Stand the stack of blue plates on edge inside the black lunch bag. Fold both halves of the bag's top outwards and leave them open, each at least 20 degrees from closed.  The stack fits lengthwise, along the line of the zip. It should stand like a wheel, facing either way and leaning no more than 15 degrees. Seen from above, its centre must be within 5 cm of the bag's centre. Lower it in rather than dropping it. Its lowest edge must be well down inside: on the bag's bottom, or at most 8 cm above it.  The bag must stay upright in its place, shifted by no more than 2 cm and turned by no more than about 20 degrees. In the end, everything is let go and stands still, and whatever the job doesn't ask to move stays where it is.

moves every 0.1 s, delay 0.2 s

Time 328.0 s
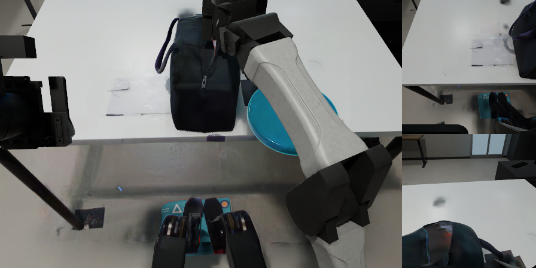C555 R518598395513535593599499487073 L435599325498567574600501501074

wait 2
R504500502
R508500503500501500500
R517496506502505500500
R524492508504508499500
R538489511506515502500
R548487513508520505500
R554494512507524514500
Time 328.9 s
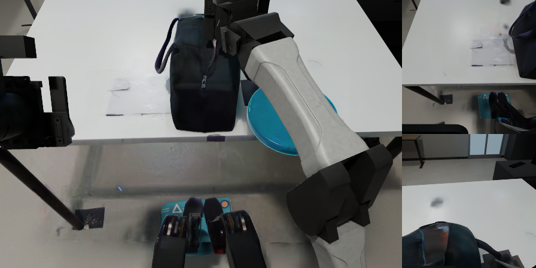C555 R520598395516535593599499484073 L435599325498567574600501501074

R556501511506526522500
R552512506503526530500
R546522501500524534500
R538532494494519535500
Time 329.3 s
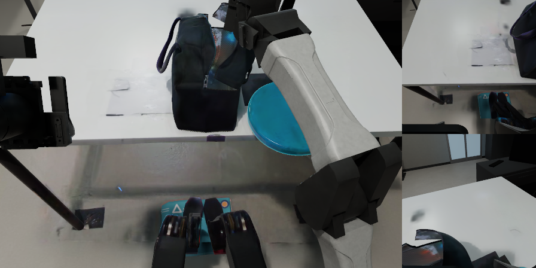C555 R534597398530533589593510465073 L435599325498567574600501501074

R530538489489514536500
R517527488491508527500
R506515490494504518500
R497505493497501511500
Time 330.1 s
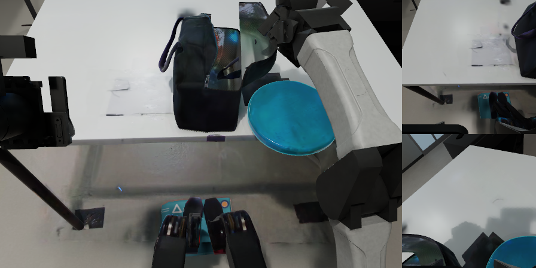C555 R549609396534553578571539442073 L435599325498567574600501501074

R497496498501499503500
R496497499501499503500
R497497499501499503500
R497494500502499503500
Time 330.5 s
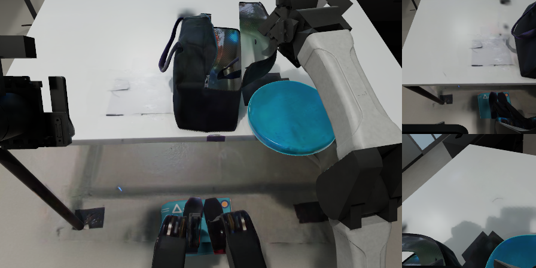C555 R549609395534554577571539442073 L435599325498567574600501501074

R497494500502499503500
R497494500502499503500
R497494500502500503500
R497494500502500503500
R498494500502500503500
R498494500502500503500
R498494500502500503500
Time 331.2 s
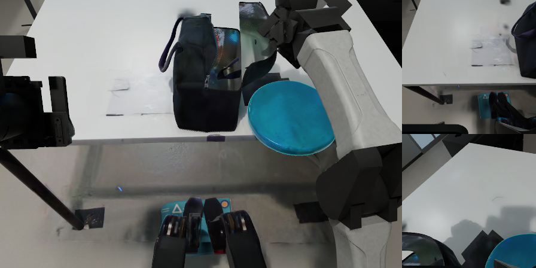C555 R549610395534554577571539442073 L435599325498567574600501501074

R498494499
R498494499
R498494500
R498491500502499502500
R498490500503499502500
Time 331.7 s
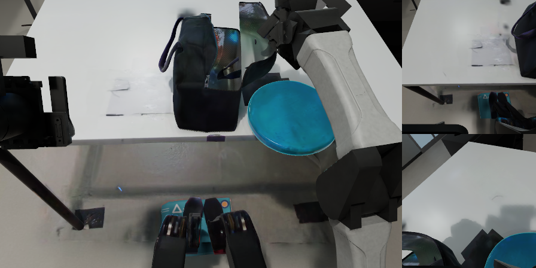C555 R549611395533555577571539441073 L435599325498567574600501501074

R498490500503500502500
R499490500503500502500
R499489500503500502500
R499489500503500502500
R501479492502493493500
R503468484501486484500
R491449486504468474471
R477426492510453468471
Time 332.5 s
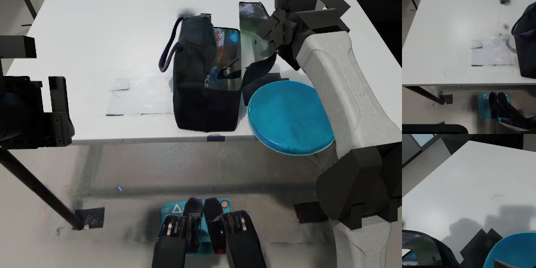C555 R549612393533556576575533443073 L435599325498567574600501501074

R460422500517441470460
R448431502519435472475
R440453503519435482469
R436476502515437490490
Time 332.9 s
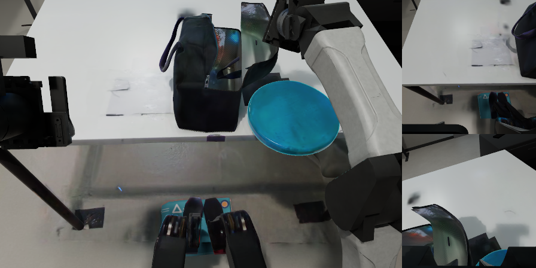C555 R542599392507547588599511487010 L435599325498567574600501501074

R437499501511442496500
R439516502509447499500
R451529500506454500500
R462535496504458501500
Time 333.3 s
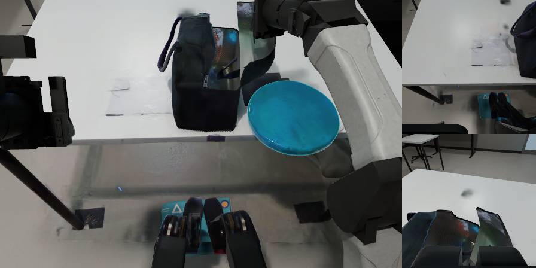C555 R523596393459540582590503544000 L435599325498567574600501501074

R469526497504471501500
R472515500505482501500
R472503502506490502500
R472496504506495503500
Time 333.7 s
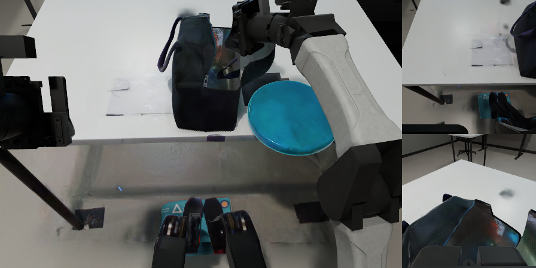C555 R514607392437540566573504568000 L435599325498567574600501501074

R471485504508496505500
R474477505509498508500
R474468506510500510500
R473463507510501512500
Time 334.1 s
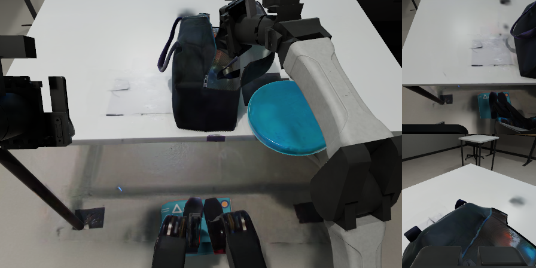C555 R505605392431535564568502573000 L435599325498567574600501501074

R465462506508502516500
R458461505506502521500
R452468506502503525500
R450477507498503528500
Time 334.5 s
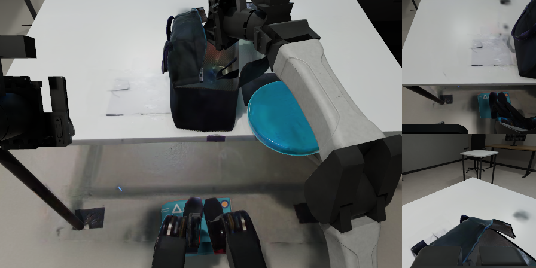C555 R496598393429523566569505572000 L435599325498567574600501501074

R452491507493505526500
R455500507490507523500
R460508506489509519500
R464511504490510516500
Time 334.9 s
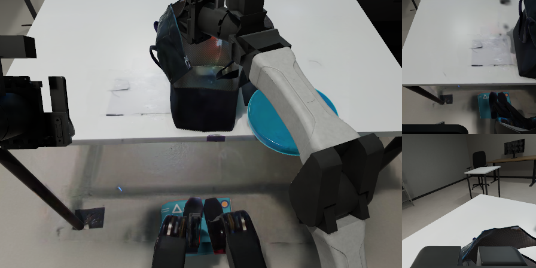C555 R482595394427511567568521571000 L435599325498567574600501501074

R478503504494508511500
R490500505497505507500
R498501506499503505500
R501501506500502503500
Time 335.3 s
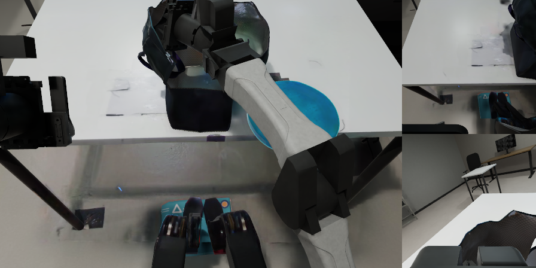C555 R470598394430508571569536563000 L435599325498567574600501501074

R501501506500502503500
R501502506
R501502506
R501502506
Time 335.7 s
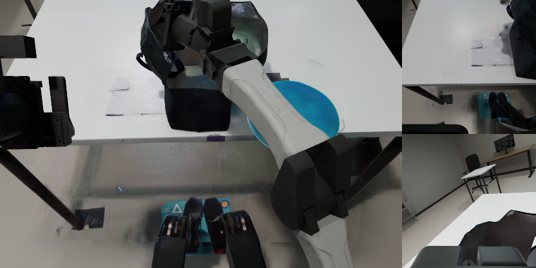C555 R470598394431508572569538562000 L435599325498567574600501501074

R501502505
R501502505
R501502505
R501502505
R501502505
R501502505
R501502505
R501503504
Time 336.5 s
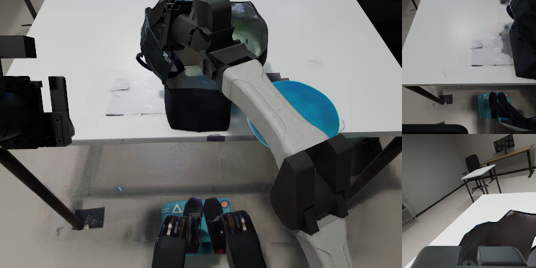C555 R470598394431507572568538562000 L435599325498567574600501501074

R501502503
R501502503
R501502503
R501503503
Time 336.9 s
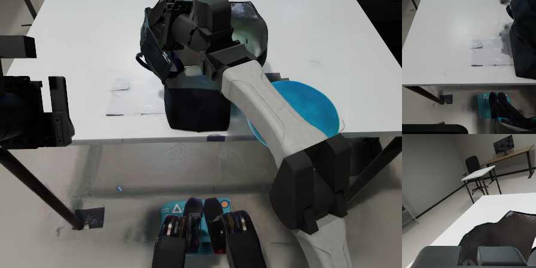C555 R470598394431506572568539562000 L435599325498567574600501501074

R501503503
R501503503
R501502503
R501503502
R501503502
R501503502
R510489491499503498500
R519475479497505497500
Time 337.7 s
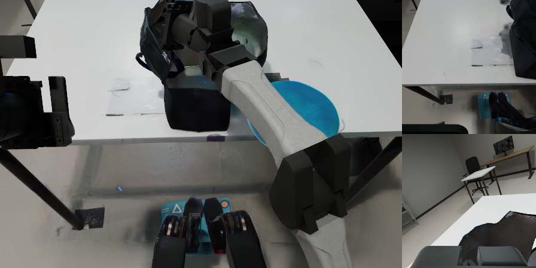C555 R470598395431506572568539562000 L435599325498567574600501501074

R530464467496508496514
R536450459496509497506
R551444452498512501520
R563448448498514504510
